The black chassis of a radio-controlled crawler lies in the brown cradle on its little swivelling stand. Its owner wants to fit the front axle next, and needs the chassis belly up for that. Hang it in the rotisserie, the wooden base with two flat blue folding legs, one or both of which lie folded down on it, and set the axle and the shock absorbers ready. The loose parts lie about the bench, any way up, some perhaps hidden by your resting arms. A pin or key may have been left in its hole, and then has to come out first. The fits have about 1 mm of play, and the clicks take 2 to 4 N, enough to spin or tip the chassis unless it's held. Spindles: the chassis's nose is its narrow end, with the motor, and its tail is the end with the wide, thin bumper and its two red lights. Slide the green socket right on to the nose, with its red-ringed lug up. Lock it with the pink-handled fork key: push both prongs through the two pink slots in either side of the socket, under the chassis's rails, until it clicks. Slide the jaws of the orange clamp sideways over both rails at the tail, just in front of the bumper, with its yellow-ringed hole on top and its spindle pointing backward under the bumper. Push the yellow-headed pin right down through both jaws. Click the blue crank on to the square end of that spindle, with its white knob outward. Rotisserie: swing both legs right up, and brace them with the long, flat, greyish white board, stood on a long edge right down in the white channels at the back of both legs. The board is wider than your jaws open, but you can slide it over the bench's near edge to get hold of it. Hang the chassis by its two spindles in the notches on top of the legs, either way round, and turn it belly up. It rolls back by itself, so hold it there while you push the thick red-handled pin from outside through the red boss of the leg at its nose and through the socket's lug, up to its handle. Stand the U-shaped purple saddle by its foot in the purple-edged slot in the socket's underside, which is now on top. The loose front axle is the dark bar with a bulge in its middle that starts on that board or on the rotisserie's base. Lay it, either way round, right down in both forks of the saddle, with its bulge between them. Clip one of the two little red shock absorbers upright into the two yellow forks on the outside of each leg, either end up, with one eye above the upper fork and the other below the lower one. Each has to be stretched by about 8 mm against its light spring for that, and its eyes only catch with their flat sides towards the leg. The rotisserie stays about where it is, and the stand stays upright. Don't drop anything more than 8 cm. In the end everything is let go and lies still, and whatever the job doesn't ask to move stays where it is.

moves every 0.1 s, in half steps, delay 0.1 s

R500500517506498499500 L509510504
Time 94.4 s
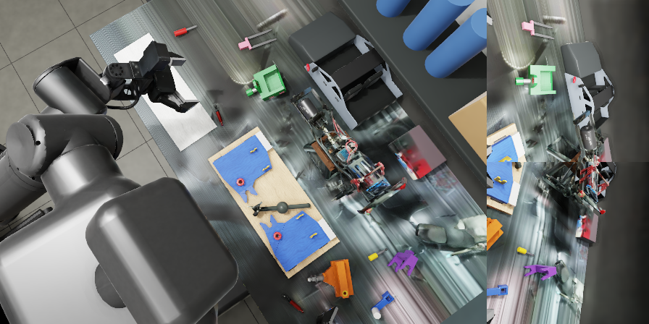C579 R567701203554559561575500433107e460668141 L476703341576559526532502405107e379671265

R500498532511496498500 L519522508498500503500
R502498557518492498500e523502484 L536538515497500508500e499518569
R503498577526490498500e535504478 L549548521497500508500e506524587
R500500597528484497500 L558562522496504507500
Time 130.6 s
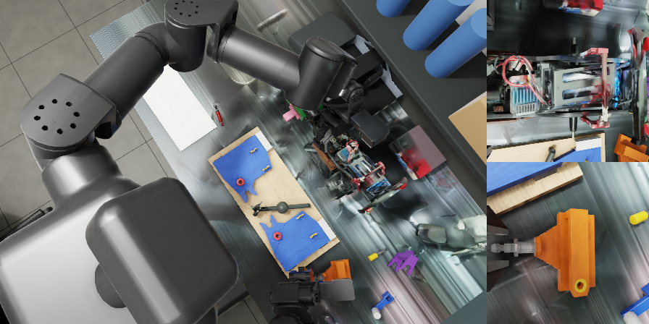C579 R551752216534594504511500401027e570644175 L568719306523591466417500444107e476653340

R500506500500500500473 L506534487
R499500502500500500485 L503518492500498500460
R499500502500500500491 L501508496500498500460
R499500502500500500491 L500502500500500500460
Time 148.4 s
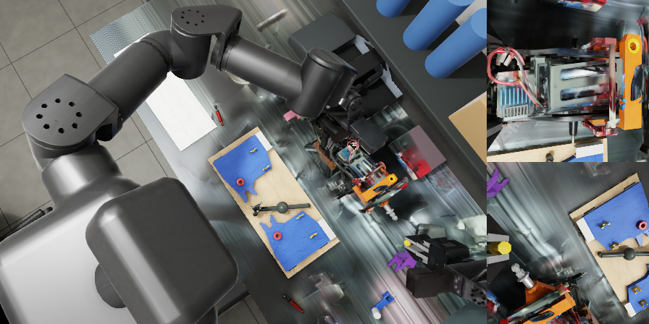C579 R602702245474590535500463593014e572611180 L569725304523591466417500444076e477656338

R510462521505526535490
R508476520503530531490
R498486525501532530490
R495494528501536527490
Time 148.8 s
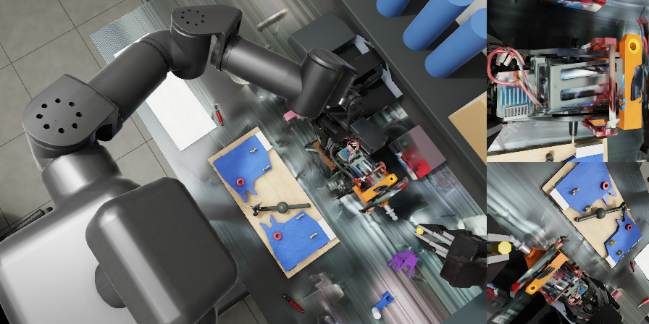C579 R603693251461579546528462588014e573616184 L569725304523591466417500444076e477656338

R491498528502538526490
R491496530502538526490
R490496529502538526490
R489496531500538524490
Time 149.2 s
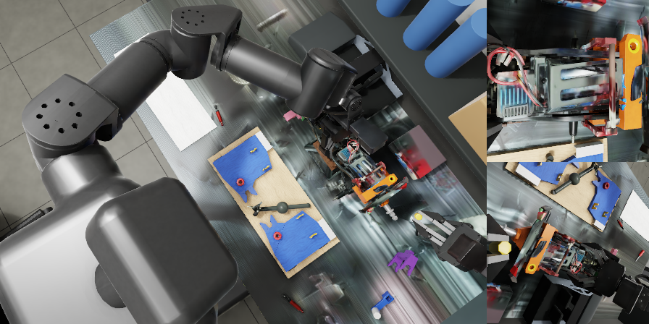C579 R602693258461571559559470575014e573614180 L569725304523591466417500444076e477656338

R491496530500538524490
R490494532503536524490
R491496530503538524490
R490498532500538524490
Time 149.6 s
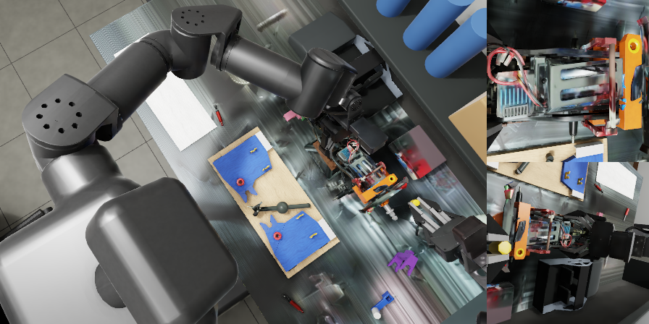C579 R600692266467564570582482554014e572611177 L569725304523591466417500444076e477656338

R490498529500532522490
R491496528502526518490
R491502535502518511490
R486510541501510506490
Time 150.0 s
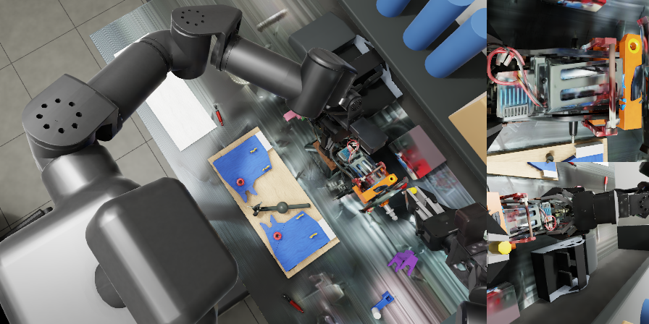C579 R599693272475559577594495534014e571609176 L569725304523591466417500444076e477656338

R482516544
R484516538
R494510520
R500502507
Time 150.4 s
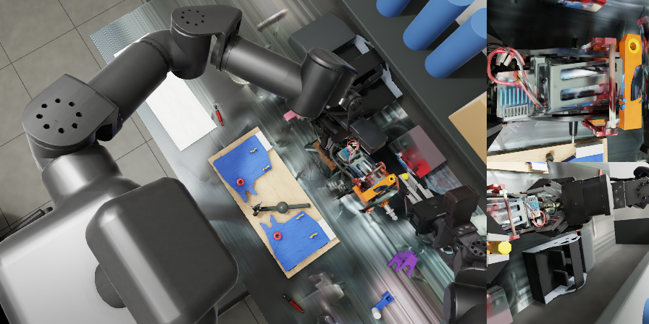C579 R596695280476558578595497532014e572611181 L569725304523591466417500444076e477656338

R504500501
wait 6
R503506499
R503512499
R500514500
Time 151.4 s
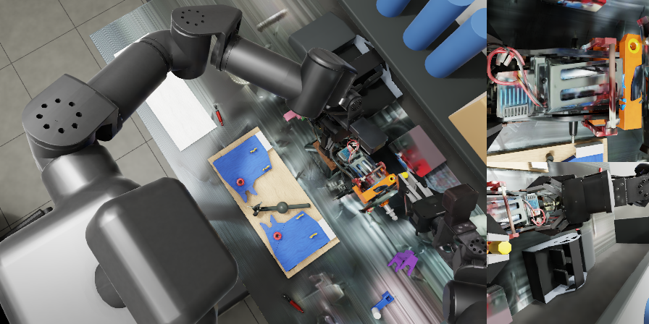C579 R596696281476558578595497531014e573611182 L569725304523591466417500444076e477656338

R499512502
R499512502
R500512500
R500512500
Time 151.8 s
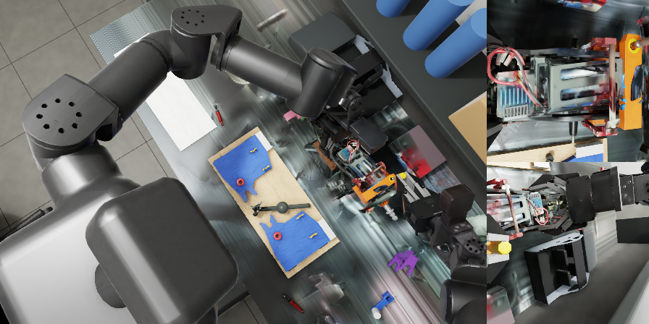C579 R596699281476558578595497531014e573613183 L569725304523591466417500444076e477656338

R499512502
R500514500
R500514500
R500512500
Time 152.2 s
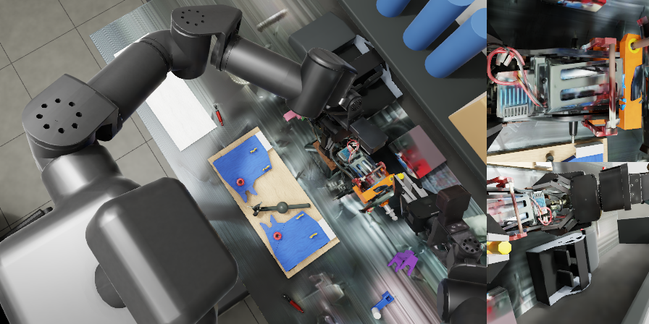C579 R596701281476558578595497531014e573615183 L569725304523591466417500444076e477656338

R500512500
R502510501
R500510500
R500508500
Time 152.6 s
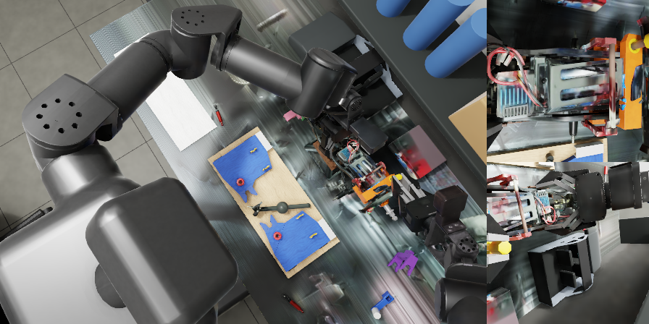C579 R596704281476558578595497531014e573617184 L569725304523591466417500444076e477656338

R500508500
R501508503
R499510502
R500508500
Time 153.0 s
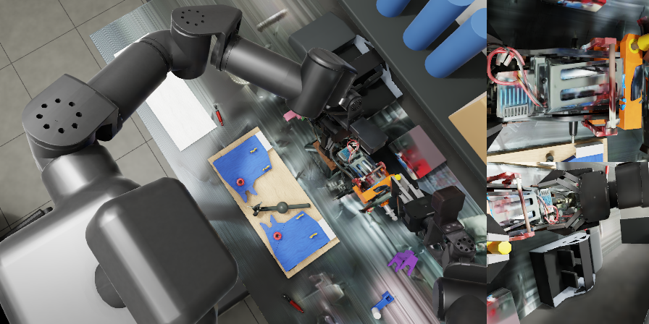C579 R596705281476558578595497531014e574618185 L569725304523591466417500444076e477656338

R500510500
R502510501
R502510501
R503510499
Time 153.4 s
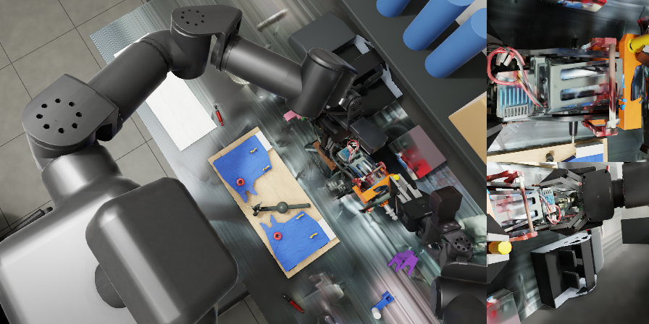C579 R596707281476558578595497531014e574619185 L569725304523591466417500444076e477656338

R501508498
R501506498
R501506498
R501506498
R501506498
R501506498
R501506498
R501504498
R501504498
R501506498
R501506498
R501504498
R501504498
R501502498
R501498498
R501498498499500502514
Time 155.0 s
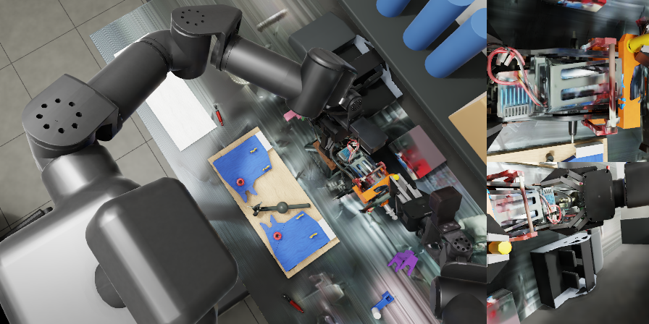C579 R596708281476558578595497532014e574620186 L569724304523591466417500444076e477656338

R501498498499500502508
R501500498500500500506
hold
hold
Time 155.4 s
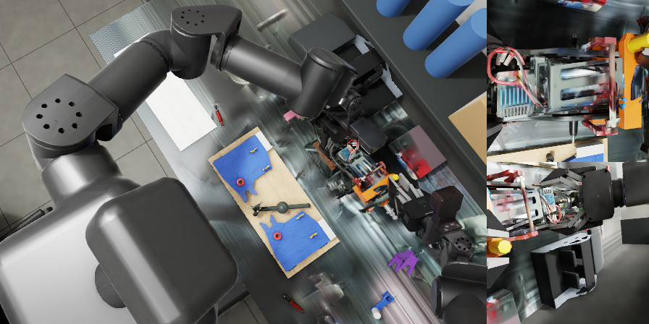C579 R596707281476558578595497532021e574620186 L569725304523591466417500444076e477656338

hold
R499494502
R498486503
R501488503500500500479
R502494501500502500479
R501498498499502502486
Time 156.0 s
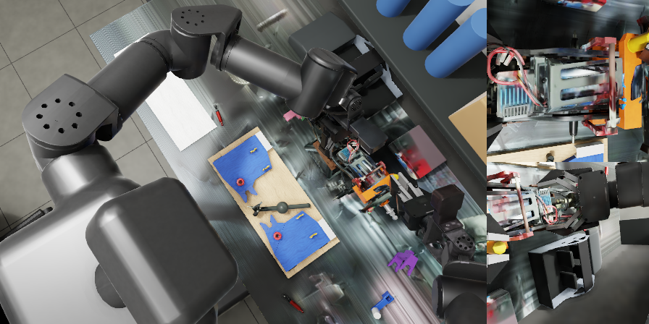C579 R596706282476558578595497532014e574619185 L569725304523591466417500444076e477656338

R500498500499500502486
R500498500500500500486
R500502500
R500506500
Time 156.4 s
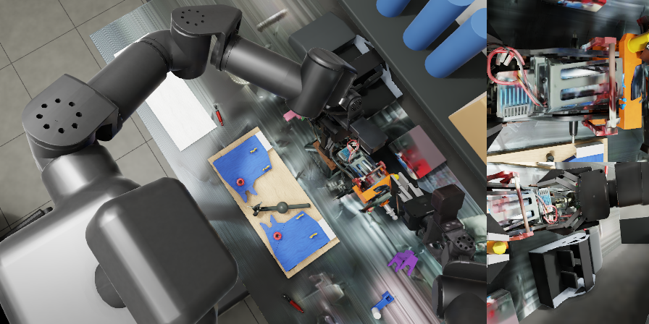C579 R596706282476558578595498531014e574619185 L569725304523591466417500444076e477656338

R500508500
R501512498
R499510497
R498510499
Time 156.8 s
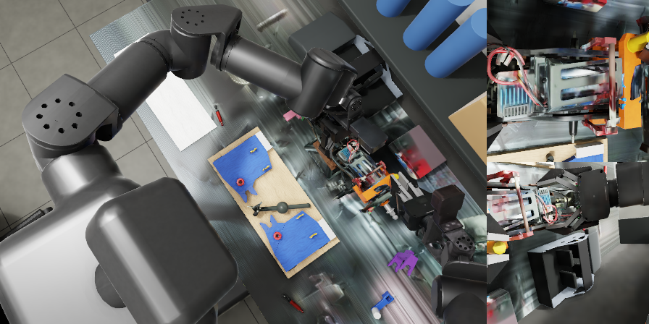C579 R596706282476557578595497531014e574619185 L569725304523591466417500444076e477656338

R498508499
R498508499
R498508499
R498508499
R498508499
R498508499
R498508499
R498508499
R498508499
R498508499
R498508499
R498504499
R498500499
R498502499498500499516
R499502497498500499516
R499502497499500502513
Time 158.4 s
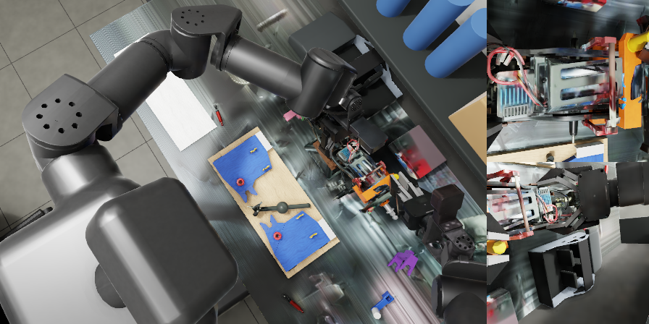C579 R596706282476558578595497531021e574619185 L569725304523591466417500444076e477656338

hold
hold
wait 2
R505490486
R509480472
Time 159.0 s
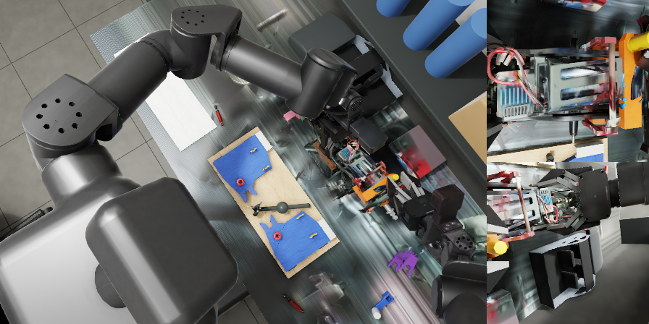C579 R596706281475558578595498532029e574619185 L569725304523591466417500444076e477656338

R515478457494502501500
R515482452491504503500
R519498447484508509521
R522514442477512513521
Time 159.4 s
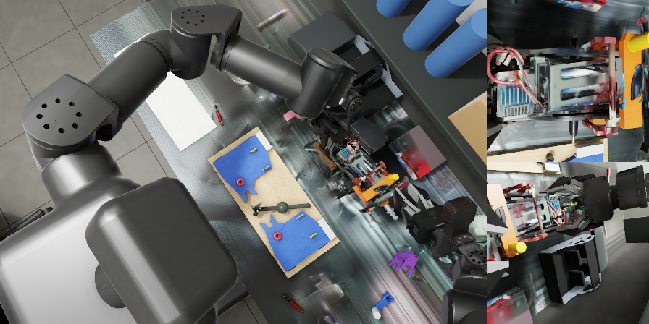C579 R598703274476561576595501530029e573615180 L569725304523591466417500444076e477656338

R524524432469514517514
R527526429465516520500
R531528426463516519500
R529528428466516518500
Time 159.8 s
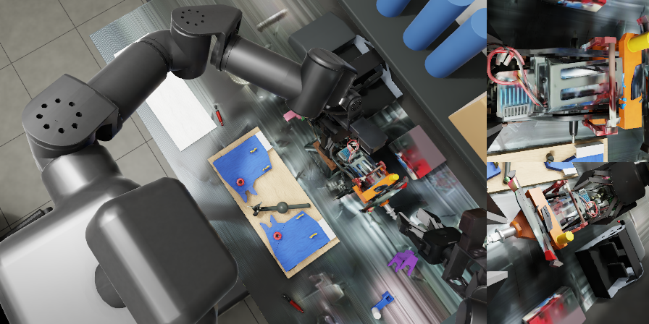C579 R604709258473574562596521516049e572611179 L569725304523591466417500444076e477656338

R528530427464518517500
R526532426463518516500
R520534431462518513500
R516536434462520510500
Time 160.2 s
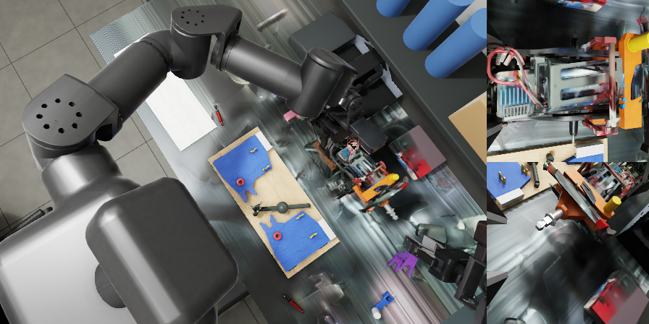C579 R609715243470585544593536496049e572610184 L569725304523591466417500444076e477656338

R507538440461522507500
R503538442460522502500
R499540444461522500500e503516521
R497538447462522499500e503522521
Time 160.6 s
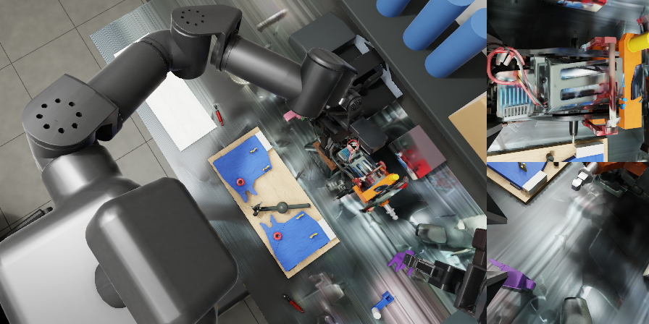C579 R610723230472593523589534470049e573612191 L569725304523591466417500444076e477656338

R494538452462522499500
R494538452462522499500
R496538449462522499500
R497540444461522497500
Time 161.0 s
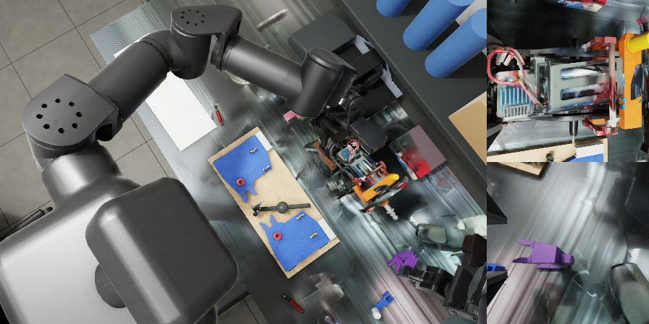C579 R610730219475597501582522446049e573618198 L569725304523591466417500444076e477656338

R498538450463522497500
R495536453465520498500
R497528462474514499500
R498522474481510499500e492554516
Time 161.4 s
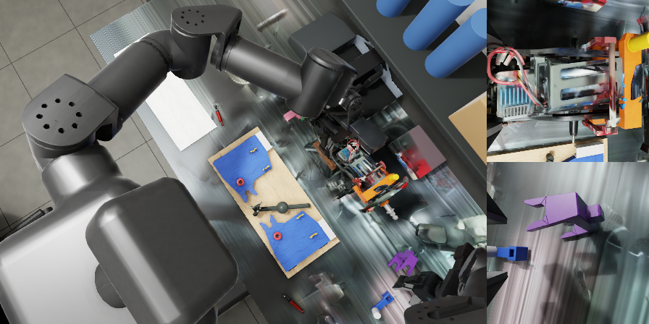C579 R609737210475595481572505431049e572628206 L569725304523591466417500444076e477656338

R501510484488506499500e496532502
R499506502
hold
hold
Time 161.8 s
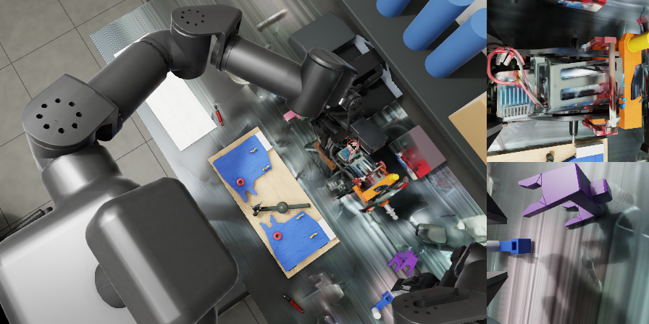C579 R609739207474594476570500428049e571635208 L569725304523591466417500444076e477656338

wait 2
R495512497
R492526494
R487536491
R487538487
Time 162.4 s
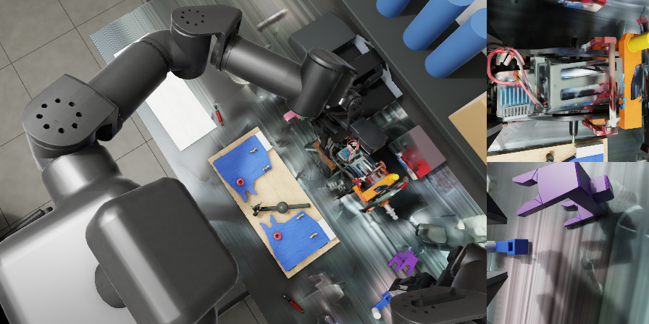C579 R608742207474593475570500428049e570637208 L569725304523591466417500444076e477656338

R487538487
R487538487497502501500
R489536488
R488534492
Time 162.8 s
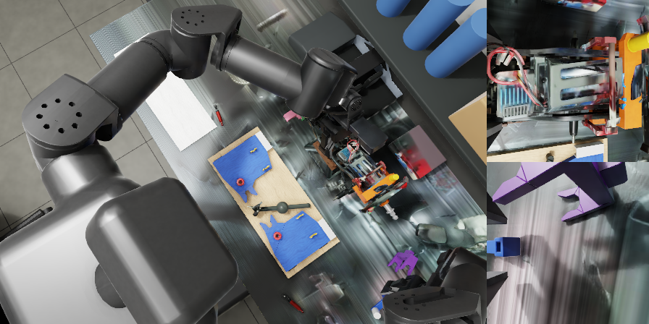C579 R605750204474593475569500428049e569642207 L569725304523591466417500444076e477656338

R495518494500500500460
R498506499500500500460
R502500501500500500462
R500500500500500500479
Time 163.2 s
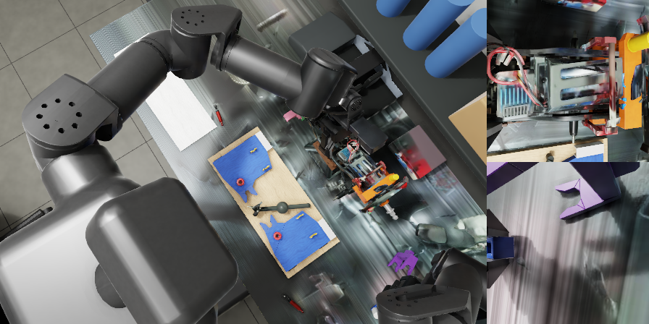C579 R604753203474593475569500428022e568645208 L569725304523591466417500444076e477656338

R501500498498498499479
R501500498500500500479
hold
hold
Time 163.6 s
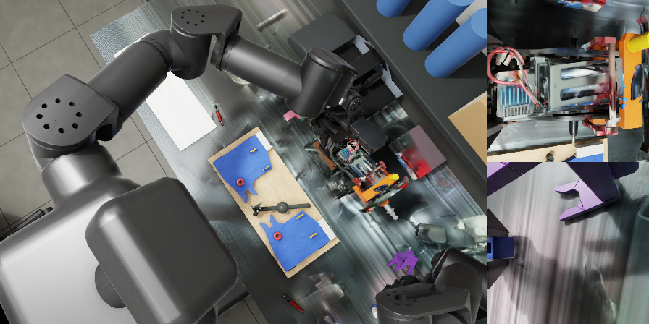C579 R604753204474593475569500428022e568645208 L569725304523591466417500444076e477656338

hold
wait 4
R500480500
R500462500
R501438513503496495490
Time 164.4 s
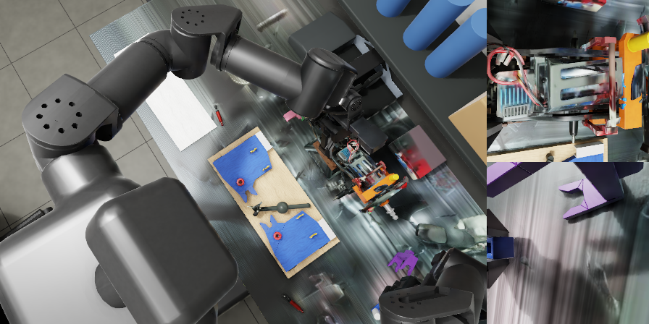C579 R604751203474593474569499428022e569641206 L569725304523591466417500444076e477656338

R499426523507494490490
R500410546515488481490
R501402559520482475490
R496398570524480472490
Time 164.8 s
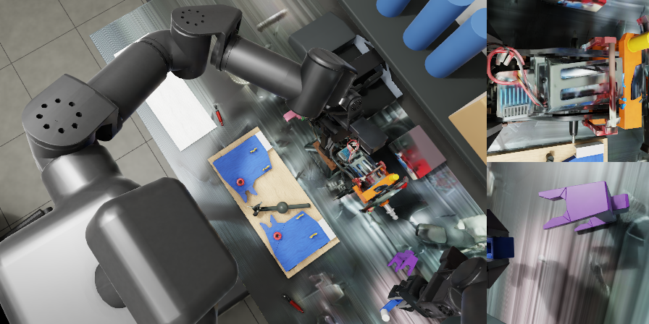C579 R605736207487596477574494433022e573622195 L569725304523591466417500444076e477656338

R498400571523478470490
R498420567520476467490
R502436562519474465490
R499462555515472467490
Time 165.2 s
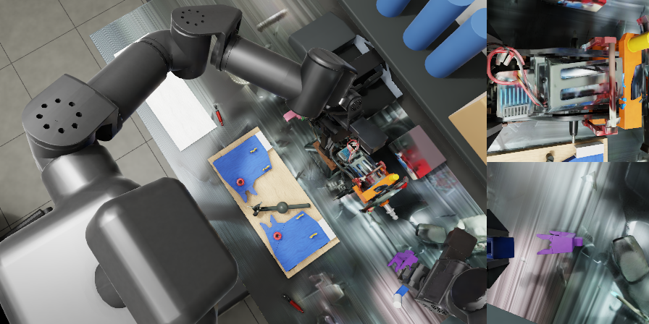C579 R606720219510599489581485443022e571605182 L569725304523591466417500444076e477656338

R501480552514472466490
R500498546511472466490
R498508542510472468490
R499514540510472468490
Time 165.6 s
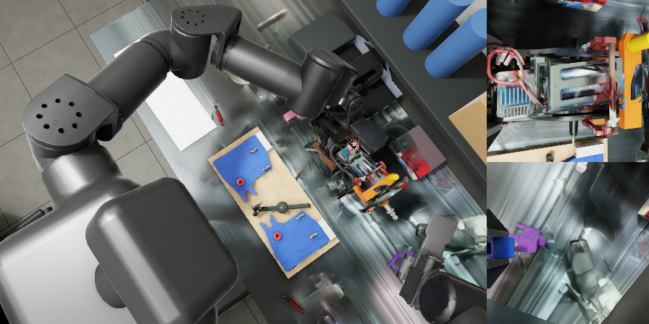C579 R608715229537593503585467458022e570603175 L569725304523591466417500444076e477656338

R499516538508472467490
R498518535508474467490
R495518535507472468490
R495518533507470468490
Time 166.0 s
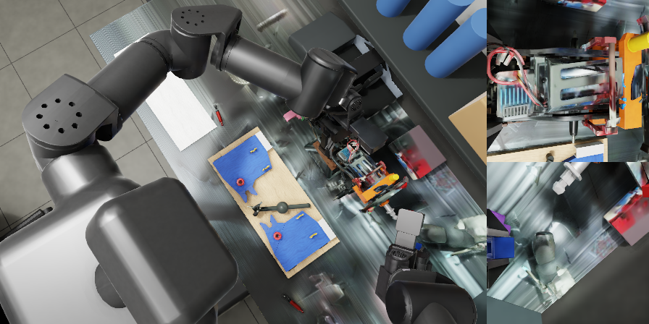C579 R610717239561576521579444474022e571609174 L569725304523591466417500444076e477656338

R495516528509470470490
R494516520509470472490
R493512517509468472490
R493508510508468474490
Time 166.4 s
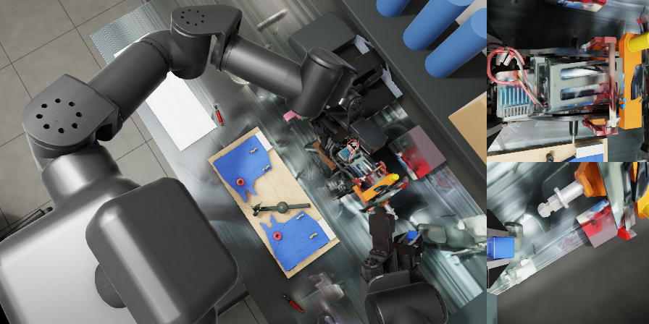C579 R610719246570558542568428487022e572615175 L569725304523591466417500444076e477656338

R492508504508466474490
R494506501508466474490
R495506497509466477490
R496504499509466477490e495534475
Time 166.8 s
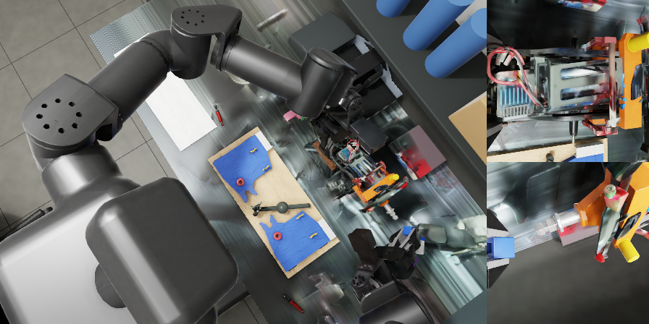C579 R609719249565540565554416498022e572620174 L569725304523591466417500444076e477656338

R498504499508466474490e495538475
R497502501510466475490
R498502503510466475490
R498504503510466475490
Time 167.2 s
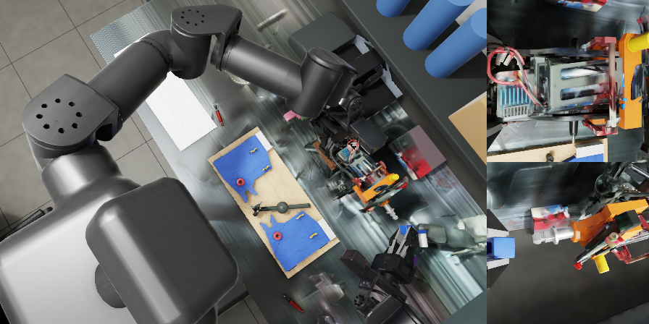C579 R607718250551523583536407504022e572627171 L569725304523591466417500444076e477656338

R494504505510464475490e498540503
R494504505508464474490e497542505
R501500503511468473490
R497500508510466475490
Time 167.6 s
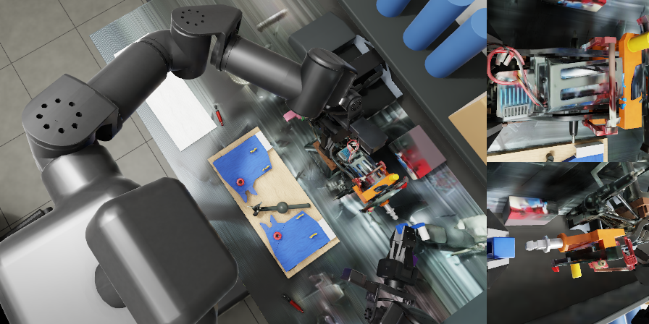C579 R605718251529509595517401504022e572634174 L569725304523591466417500444076e477656338

R496502509510464475490
R498502506506472480490
R498504506505482486490e495530511
R499500504503490492490e496518499
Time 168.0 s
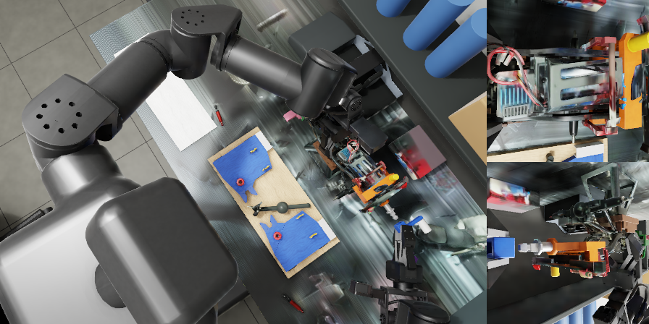C579 R604718253507500600500400500022e572641180 L569725304523591466417500444076e477656338

R504498501
hold
hold
hold
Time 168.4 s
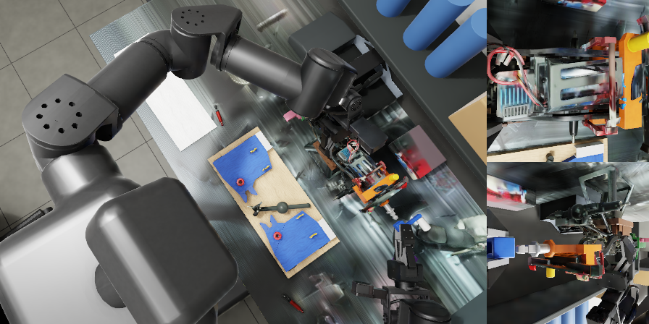C579 R604718253504499600498400499022e571643180 L569725304523591466417500444076e477656338

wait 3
R499500502502502501490
R498498506
R497498508500502500490
R498498506500504500490
R497496508e497502483
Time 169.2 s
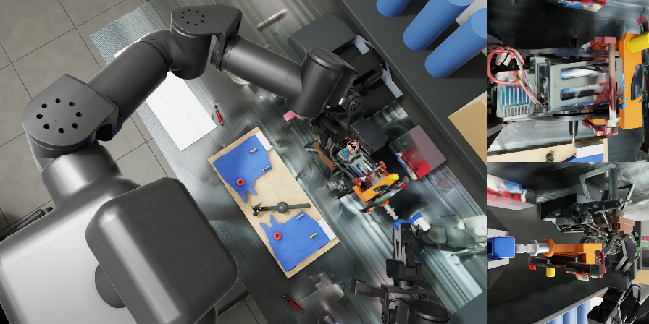C579 R604718254506499600498400499022e571643180 L569725304523591466417500444076e477656338

R496498509e497504483
R496498509
R492500512
R492500512
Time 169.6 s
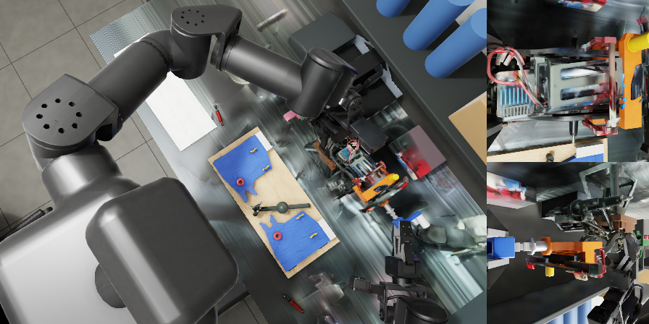C579 R603718255507498600498400499022e571643178 L569725304523591466417500444076e477656338

R493500510
R496498509
R495498511
R494498513
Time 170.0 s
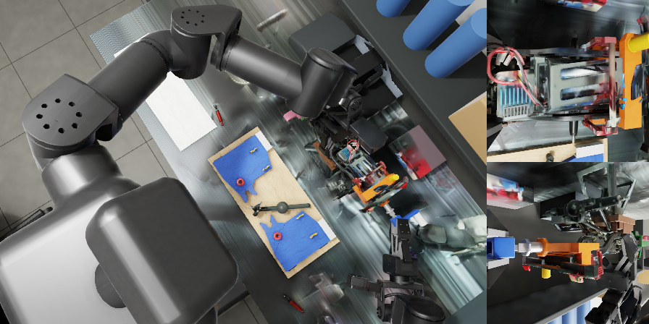C579 R602718257507499600499400499022e571643178 L569725304523591466417500444076e477656338

R494498513e498504492
R496498509e497506491
R497498505
R493500507
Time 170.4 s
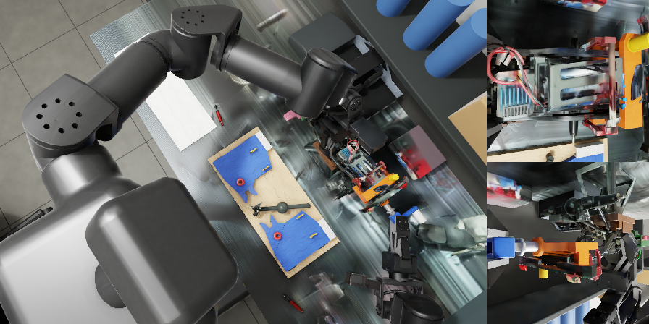C579 R602718258507498600498400499022e570644177 L569725304523591466417500444076e477656338

R492500512
R494498508
R493498510
R492498512
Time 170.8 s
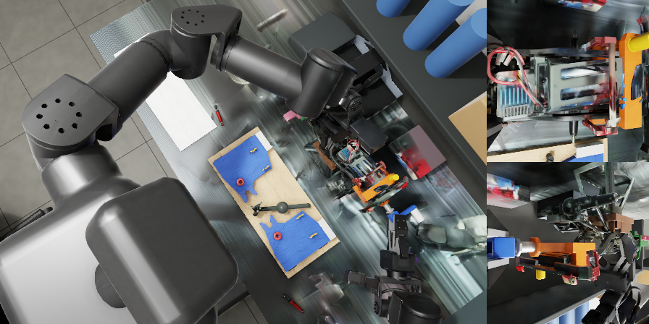C579 R601718259507499600498400499022e570644177 L569725304523591466417500444076e477656338

R494498513
R496498509
R497498508
R496498507
